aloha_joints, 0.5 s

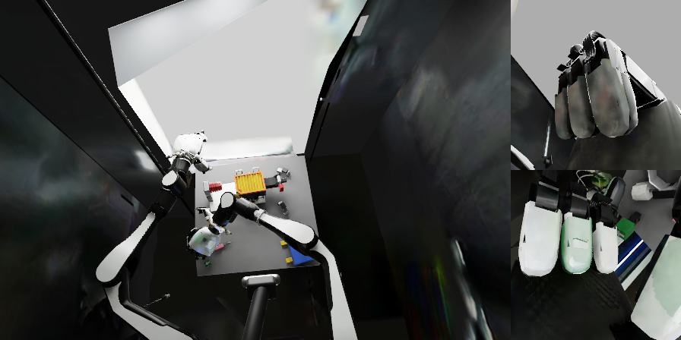R joints -14 -123 117 -114 80 -23, 322 226 44, -13 -9 -99, 82 -56 -5, 51, tips 46 106 72, 52 32 80, 23 78 2, 36 76 -13, 48 75 -28. L joints 1 -67 81 71 21 -24, 617 194 207, 28 -69 -67, 96 16 24, 91, tips 26 -135 67, 32 -20 75, 9 -85 -1, 27 -83 -16, 40 -82 -29. Camera 74 8 1189, 43 0 -90, -4 -100 -2
[0.026, -1.162, 1.418, 1.248, 0.364, -0.426, 0.92, 0.026, -0.135, 0.067, 0.032, -0.020, 0.075, 0.009, -0.085, -0.001, 0.027, -0.083, -0.016, 0.040, -0.082, -0.029, -0.237, -2.139, 2.047, -1.990, 1.397, -0.403, 0.53, 0.046, 0.106, 0.072, 0.052, 0.032, 0.080, 0.023, 0.078, 0.002, 0.036, 0.076, -0.013, 0.048, 0.075, -0.028]

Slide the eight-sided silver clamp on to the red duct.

[0.026, -1.162, 1.418, 1.248, 0.364, -0.426, 0.97, 0.027, -0.134, 0.067, 0.032, -0.020, 0.075, 0.009, -0.085, -0.001, 0.027, -0.083, -0.016, 0.040, -0.082, -0.029, -0.274, -2.161, 2.087, -1.983, 1.391, -0.439, 0.49, 0.046, 0.106, 0.072, 0.052, 0.032, 0.080, 0.023, 0.078, 0.002, 0.036, 0.076, -0.013, 0.048, 0.075, -0.028]
